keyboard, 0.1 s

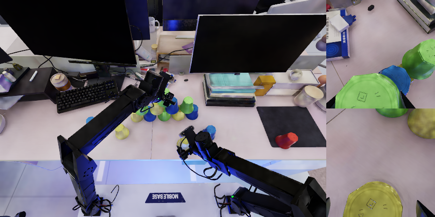R 107 748 269, -43 71 56, 79 0 61, 87. L 4 592 444, 39 71 58, 83 0 -56, 54. Camera 805, 0 85 53, 100 0 0

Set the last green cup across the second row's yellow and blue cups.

R> a1 x40 L> r2 i1 z17
